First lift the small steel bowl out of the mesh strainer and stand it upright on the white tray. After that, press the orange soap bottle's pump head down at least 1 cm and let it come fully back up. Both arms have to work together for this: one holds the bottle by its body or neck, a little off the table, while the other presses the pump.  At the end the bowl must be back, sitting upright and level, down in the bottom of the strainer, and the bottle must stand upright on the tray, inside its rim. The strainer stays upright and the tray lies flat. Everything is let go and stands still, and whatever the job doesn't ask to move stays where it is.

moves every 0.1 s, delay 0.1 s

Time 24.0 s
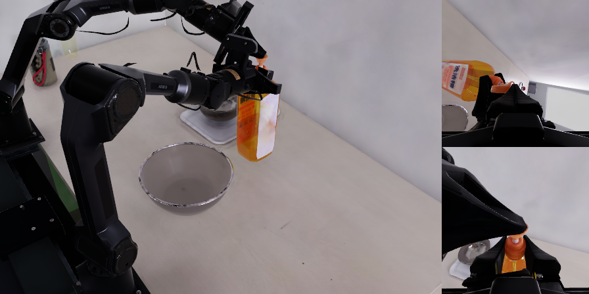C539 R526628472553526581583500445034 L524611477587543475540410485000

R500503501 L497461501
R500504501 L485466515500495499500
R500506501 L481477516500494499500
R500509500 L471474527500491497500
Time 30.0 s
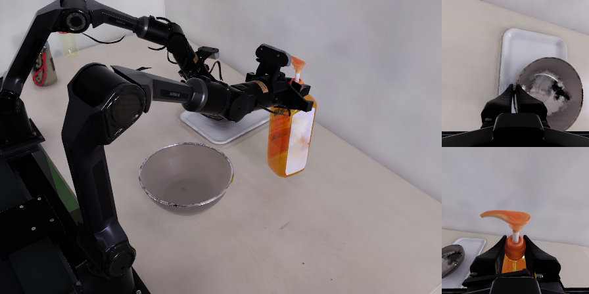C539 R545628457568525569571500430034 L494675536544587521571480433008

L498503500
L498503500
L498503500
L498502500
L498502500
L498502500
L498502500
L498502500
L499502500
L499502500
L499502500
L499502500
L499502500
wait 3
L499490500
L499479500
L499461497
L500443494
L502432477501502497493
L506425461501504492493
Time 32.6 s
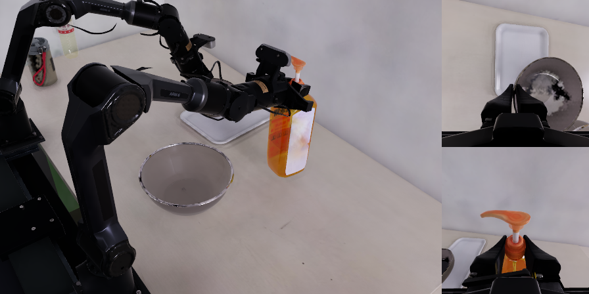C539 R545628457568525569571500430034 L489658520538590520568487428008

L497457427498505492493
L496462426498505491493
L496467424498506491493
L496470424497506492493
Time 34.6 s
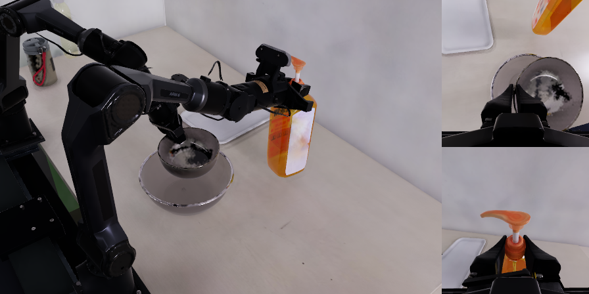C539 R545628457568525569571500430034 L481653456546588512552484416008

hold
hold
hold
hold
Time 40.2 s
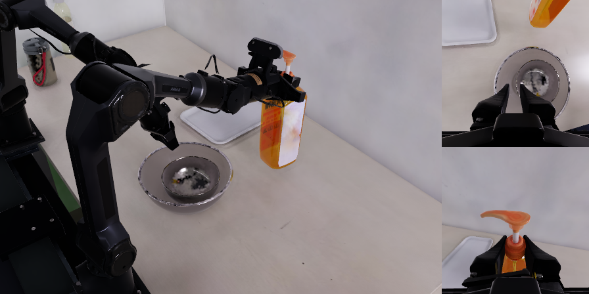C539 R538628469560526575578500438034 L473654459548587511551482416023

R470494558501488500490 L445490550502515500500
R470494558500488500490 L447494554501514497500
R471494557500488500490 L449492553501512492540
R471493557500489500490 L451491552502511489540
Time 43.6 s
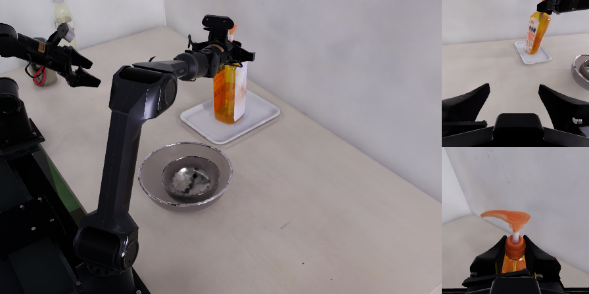C539 R510637523530524592595502469034 L416643515577553535544495410101

R500503500
R500503500
R500503500
R500503500
R500503500
R500503500
R500503500
R500503500
R500502500
R500502500
R500502500
R500502500
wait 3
R500503500
R500505500
R500504500499500500540
R500504500499500500540
R500504499499500500534
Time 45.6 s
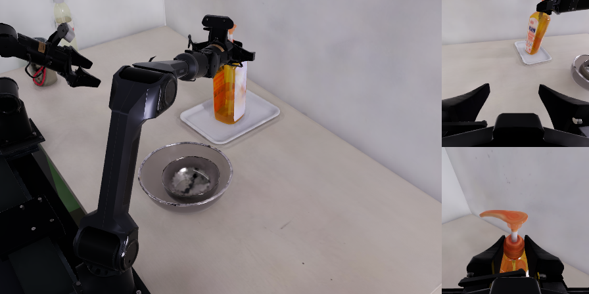C539 R510637523530524592595500469050 L416643515577553535544495410101

R499505500500500502514
R498506500
R498506500
R498506500
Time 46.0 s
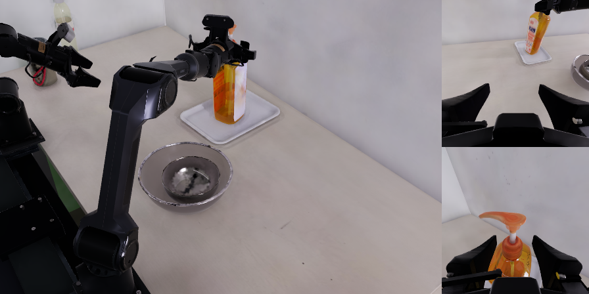C539 R511636523531523592595500469073 L416643515577553535544495410101

R498506500
R495504490498500501528
R492501481499500500528
R487494468500500500515
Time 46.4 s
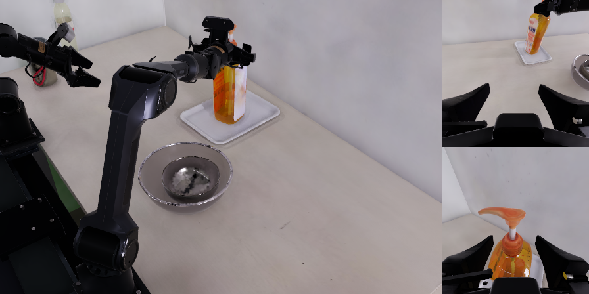C539 R510638522530525592595501468093 L416643515577553535544495410101

R483484460
R482480456
R482480455
R484484461
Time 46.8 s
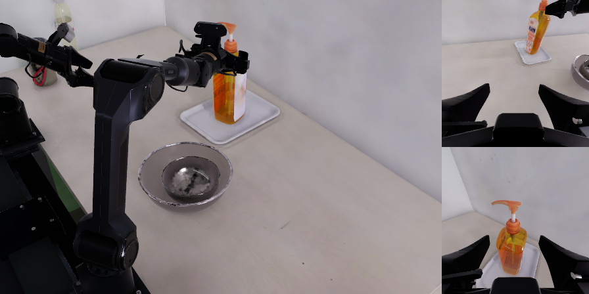C539 R505635508530526592595501468101 L416643515577553535544495410101

R487487467
R492491481
R496494491
R498496498
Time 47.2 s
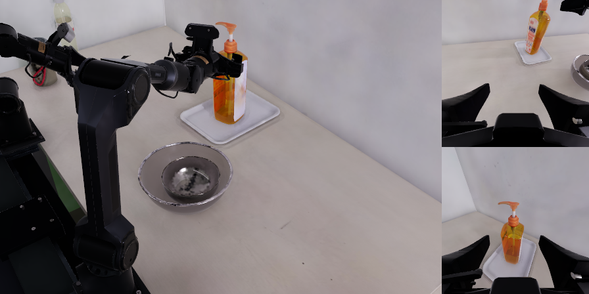C539 R502631498530525592595501468101 L416643515577553535544495410101

R499498499
R499497499
R499497499
R499497500
hold
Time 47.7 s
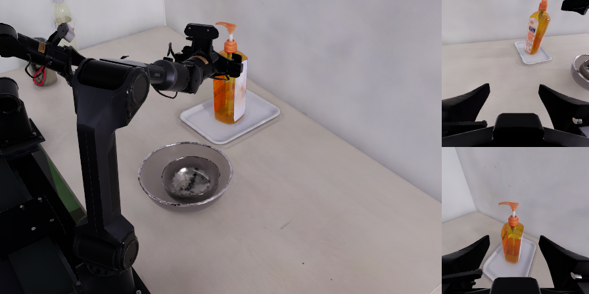C539 R502631498531524592595501468101 L416643515577553535544495410101

hold
hold
hold
hold
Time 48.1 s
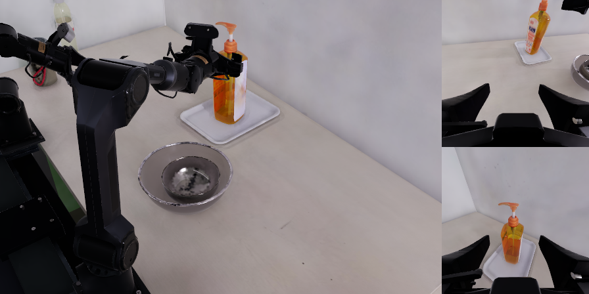C539 R502631498531524592595501468101 L416643515577553535544495410101

hold
hold
hold
hold
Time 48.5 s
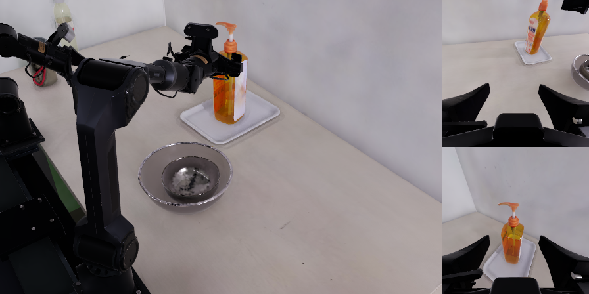C539 R501631498531524592595501468101 L416643515577553535544495410101

hold
hold
hold
hold
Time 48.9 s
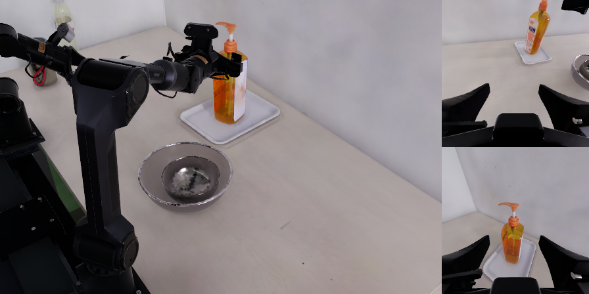C539 R501631498531524592595501468101 L416643515577553535544495410101

done
